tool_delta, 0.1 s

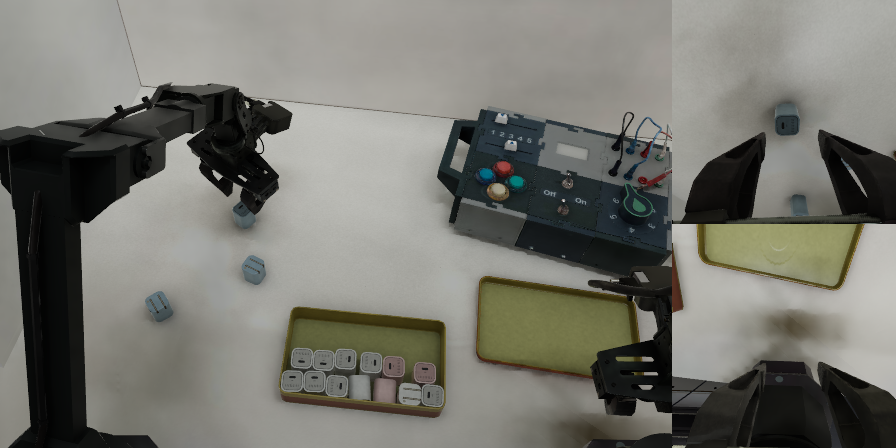R 342 677 215, 0 100 0, 100 0 1, 52. L -150 754 565, 0 100 -1, 76 -1 -65, 53. Camera 820, 0 82 57, 100 0 0

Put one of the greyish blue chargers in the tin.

R500500500500500500499 L501497499501500500499
